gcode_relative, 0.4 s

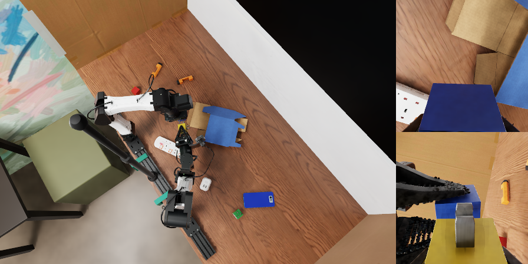R 231 67 206, 47 88 -1, 23 -14 -96, 36. L 259 124 217, 26 -5 -96, 84 -47 25, 36. Camera 56 -272 1349, 19 24 -95, 81 -59 1

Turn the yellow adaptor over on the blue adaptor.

T1 G91 G1 X1.1 Y-0.7 Z-1.2 A-0.1 B0.0 C-0.2 S0.0
T2 G91 G1 X0.0 Y-0.1 Z0.3 A-0.1 B-0.2 C0.0 S0.0
